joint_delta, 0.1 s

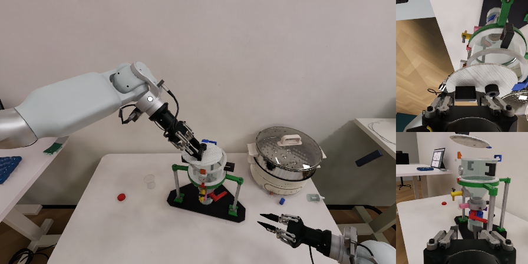R joints -59 7 -17 101 58 30 -32, 394 -214 200, 48 84 -26, 87 -50 0, 28. L joints -38 -58 69 -69 120 -25 -76, 506 -4 400, -26 -67 -70, 97 -17 -20, 38. Camera 100 -9 833, 76 2 -65, 2 -100 -1

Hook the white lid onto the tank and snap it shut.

R500500500500500500500501 L509480503522502511491462
